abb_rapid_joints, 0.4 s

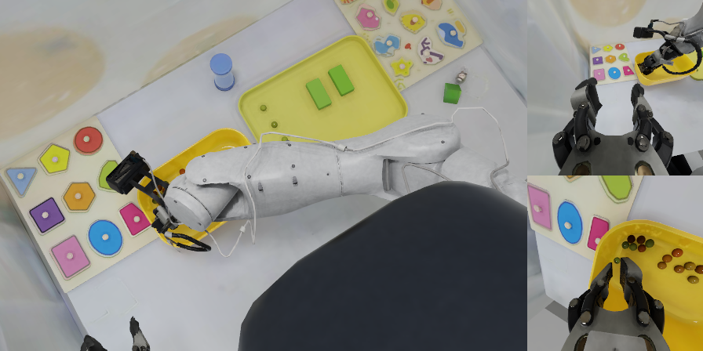R joints -37 -83 14 -76 -20 42 51, 389 116 30, 21 37 -91, 35 -89 -28, 13. L joints 113 -4 -37 -139 19 48 50, 245 260 185, 92 -17 -34, -18 -98 0, 54. Camera 191 24 1025, 16 -10 -98, -55 -84 0
T_ROB_R: MoveAbsJ [-36.8,-83.1,13.7,-76.0,-20.2,41.6,51.4], vmax, fine, tool0;
T_ROB_R: g_MoveTo 12.5;
T_ROB_L: MoveAbsJ [112.8,-3.6,-36.8,-138.8,19.2,47.6,50.0], vmax, fine, tool0;
T_ROB_L: g_MoveTo 54.1;

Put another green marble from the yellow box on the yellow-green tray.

T_ROB_R: MoveAbsJ [-37.7,-83.7,13.6,-74.1,-20.3,40.3,50.3], vmax, fine, tool0;
T_ROB_R: g_MoveTo 12.2;
T_ROB_L: g_MoveTo 54.6;
